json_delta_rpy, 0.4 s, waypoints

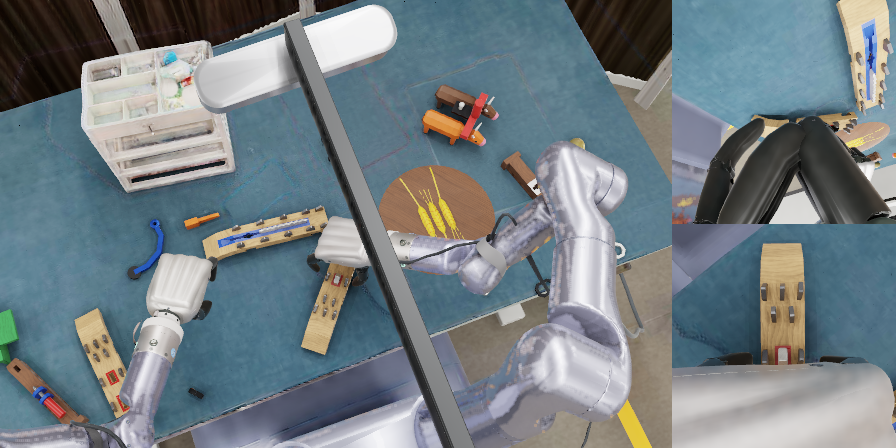R 316 -69 46, -33 28 -90, 64 77 0, 62, tips -17 89 126, -32 136 145, -31 74 86, -43 74 67, -58 71 57. L 337 144 134, -10 -47 -88, 86 -49 16, 31, tips 21 95 119, 44 117 142, 34 77 77, 47 83 63, 62 81 51. Camera -24 59 1262, 33 -12 -94, -35 -94 0

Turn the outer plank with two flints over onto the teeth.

{"right": {"position": {"x": -8.8, "y": 3.8, "z": -21.1}, "rotation": {"roll": 0.0, "pitch": -0.1, "yaw": 0.2}, "grip": 0.72, "thumb": {"thumb_x": 0.2, "thumb_y": 0.6, "thumb_z": -0.7}, "index": {"index_x": 0.0, "index_y": -0.1, "index_z": 0.0}, "middle": {"middle_x": 0.1, "middle_y": 0.0, "middle_z": -0.1}}, "left": {"position": {"x": -0.1, "y": 0.2, "z": -0.1}, "grip": 0.40, "thumb": {"thumb_x": -0.1, "thumb_y": 0.2, "thumb_z": -0.3}, "index": {"index_x": 0.0, "index_y": -0.5, "index_z": -0.2}}}
